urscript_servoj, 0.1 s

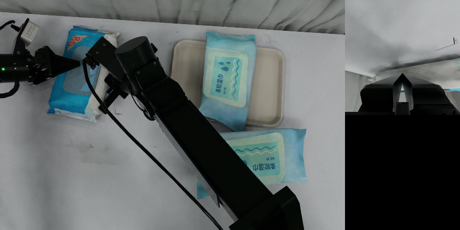R joints 37 163 140 -26 -10 -16, 507 194 29, 37 57 -73, -84 54 -1, 0. L joints 20 151 114 -51 57 16, 505 294 42, 32 -78 -54, 9 59 -80, 84. Camera 268 41 712, 22 2 -97, 10 -100 0
servoj([0.6422, 2.8467, 2.4404, -0.4492, -0.1762, -0.2846]) # right
rq_move(255) # right
servoj([0.3521, 2.6310, 1.9838, -0.8921, 0.9946, 0.2793]) # left
rq_move(0) # left

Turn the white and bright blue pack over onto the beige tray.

servoj([0.6671, 2.9095, 2.5568, -0.5015, -0.1831, -0.2713]) # right
servoj([0.3485, 2.6350, 1.9816, -0.8928, 0.9770, 0.2799]) # left
